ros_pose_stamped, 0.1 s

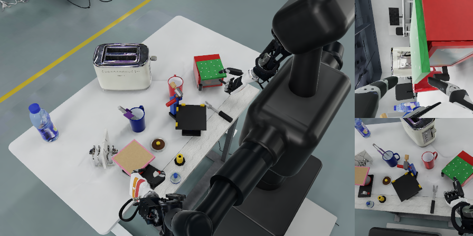R 379 -251 116, 98 14 -12, -11 -3 -99, 42, tips -16 101 204, -18 164 211, -23 117 143, -43 121 142, -62 127 142. L 285 331 160, 12 -87 -49, 93 27 -25, 63, tips 0 104 184, 6 192 188, 14 135 130, 34 139 128, 53 146 128. Camera -84 644 1135, 37 -46 -81, -78 -63 0
right_pose: {position: {x: 0.3792, y: -0.2510, z: 0.1157}, orientation: {x: -0.568, y: 0.486, z: -0.437, w: 0.500}}
right_gripper: {position: 0.0416}
right_thumb: {thumb_x: -0.0161, thumb_y: 0.1009, thumb_z: 0.2041}
right_index: {index_x: -0.0184, index_y: 0.1644, index_z: 0.2111}
right_middle: {middle_x: -0.0226, middle_y: 0.1167, middle_z: 0.1430}
right_ring: {ring_x: -0.0430, ring_y: 0.1214, ring_z: 0.1424}
right_little: {little_x: -0.0617, little_y: 0.1271, little_z: 0.1421}
left_pose: {position: {x: 0.2853, y: 0.3313, z: 0.1604}, orientation: {x: 0.467, y: 0.724, z: -0.385, w: 0.330}}
left_gripper: {position: 0.0634}
left_thumb: {thumb_x: 0.0001, thumb_y: 0.1045, thumb_z: 0.1840}
left_index: {index_x: 0.0059, index_y: 0.1924, index_z: 0.1884}
left_middle: {middle_x: 0.0143, middle_y: 0.1346, middle_z: 0.1301}
left_ring: {ring_x: 0.0342, ring_y: 0.1390, ring_z: 0.1283}
left_little: {little_x: 0.0531, little_y: 0.1464, little_z: 0.1275}

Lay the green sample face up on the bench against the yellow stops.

right_pose: {position: {x: 0.3857, y: -0.2509, z: 0.1116}, orientation: {x: -0.566, y: 0.487, z: -0.437, w: 0.501}}
right_gripper: {position: 0.0392}
right_index: {index_x: -0.0184, index_y: 0.1645, index_z: 0.2111}
left_pose: {position: {x: 0.2854, y: 0.3310, z: 0.1605}, orientation: {x: 0.466, y: 0.725, z: -0.386, w: 0.329}}
left_gripper: {position: 0.0701}
left_thumb: {thumb_x: 0.0001, thumb_y: 0.1046, thumb_z: 0.1840}
left_index: {index_x: 0.0059, index_y: 0.1921, index_z: 0.1883}
left_little: {little_x: 0.0531, little_y: 0.1464, little_z: 0.1274}
